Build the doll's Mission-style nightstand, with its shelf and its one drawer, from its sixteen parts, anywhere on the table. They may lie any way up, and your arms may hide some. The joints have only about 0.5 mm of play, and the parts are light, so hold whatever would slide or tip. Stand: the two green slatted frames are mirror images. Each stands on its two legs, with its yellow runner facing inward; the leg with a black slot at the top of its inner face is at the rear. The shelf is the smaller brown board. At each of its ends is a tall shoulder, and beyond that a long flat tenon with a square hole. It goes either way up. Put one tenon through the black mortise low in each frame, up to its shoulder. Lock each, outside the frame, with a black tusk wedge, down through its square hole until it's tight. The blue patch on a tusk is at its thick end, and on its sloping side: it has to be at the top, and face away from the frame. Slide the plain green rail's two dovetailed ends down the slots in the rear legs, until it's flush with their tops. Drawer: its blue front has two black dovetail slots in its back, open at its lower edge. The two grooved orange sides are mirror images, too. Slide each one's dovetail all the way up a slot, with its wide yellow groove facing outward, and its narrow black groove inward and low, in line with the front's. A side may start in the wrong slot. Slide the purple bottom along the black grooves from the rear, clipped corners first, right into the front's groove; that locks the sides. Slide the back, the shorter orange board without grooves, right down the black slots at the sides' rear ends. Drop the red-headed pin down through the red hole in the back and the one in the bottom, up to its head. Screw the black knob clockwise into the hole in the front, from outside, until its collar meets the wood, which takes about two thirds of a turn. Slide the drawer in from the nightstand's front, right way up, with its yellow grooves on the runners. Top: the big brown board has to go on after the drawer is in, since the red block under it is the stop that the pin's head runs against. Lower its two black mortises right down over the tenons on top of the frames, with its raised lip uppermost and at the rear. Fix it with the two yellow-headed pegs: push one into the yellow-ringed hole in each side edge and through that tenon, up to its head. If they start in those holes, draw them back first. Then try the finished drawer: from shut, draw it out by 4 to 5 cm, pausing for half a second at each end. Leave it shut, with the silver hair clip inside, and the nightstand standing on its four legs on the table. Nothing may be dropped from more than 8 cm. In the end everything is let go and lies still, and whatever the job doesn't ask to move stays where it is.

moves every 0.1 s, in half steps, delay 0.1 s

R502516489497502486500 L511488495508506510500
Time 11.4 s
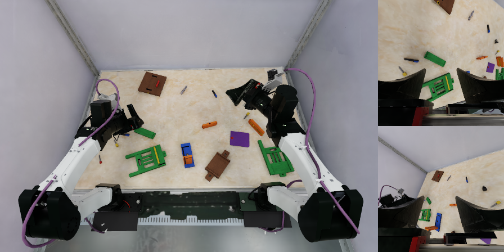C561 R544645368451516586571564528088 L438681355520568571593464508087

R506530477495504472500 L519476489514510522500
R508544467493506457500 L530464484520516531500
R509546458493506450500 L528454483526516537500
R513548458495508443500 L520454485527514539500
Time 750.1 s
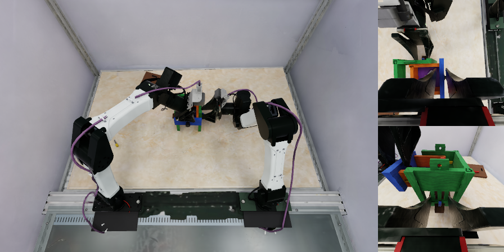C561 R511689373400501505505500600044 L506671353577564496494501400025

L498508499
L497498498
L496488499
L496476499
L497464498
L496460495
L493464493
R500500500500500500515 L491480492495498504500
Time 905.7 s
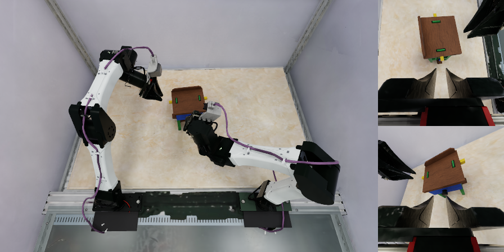C561 R501666352482527595588547504033 L472662376584554491496490401025

R501508498 L499498502502504494500
R501508498 L498498503502502494500
R501508498 L498498503502502494500
R501508498 L499498504
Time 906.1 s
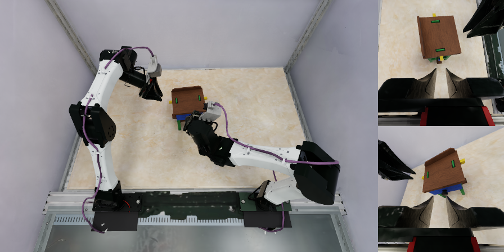C561 R501666352482527595588547504033 L471662376584554491495490401025

R500506500
R500506500 L502496501
L502496501
L502496501
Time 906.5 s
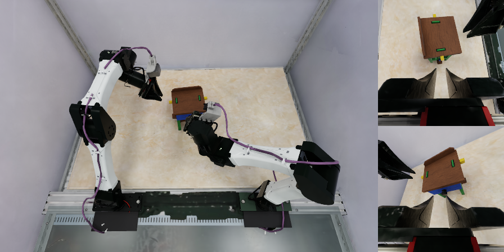C561 R501667352482527595588546504033 L471662376585552491495491401025

hold
hold
hold
hold
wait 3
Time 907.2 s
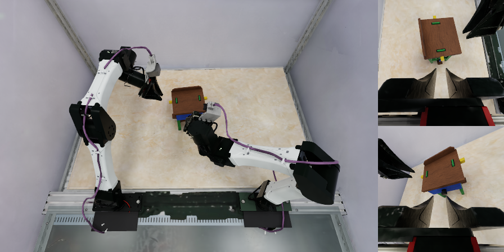C561 R501667352481527594589546504033 L471662376585552491494491401025

hold
hold
hold
hold
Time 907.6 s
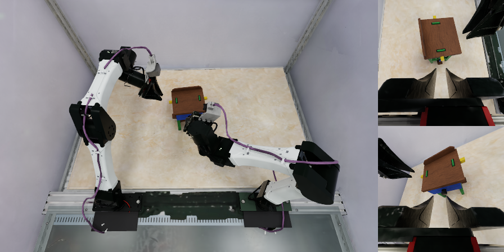C561 R501667352481527594589546504033 L471662376585552491494491401025

hold
hold
hold
hold
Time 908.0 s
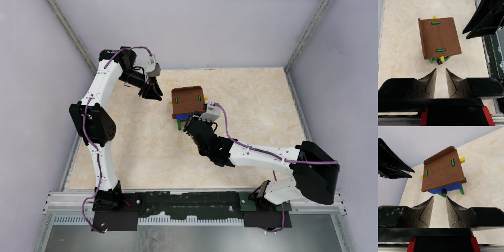C561 R501667352481527594589546504033 L471662376585552491494491401025

done
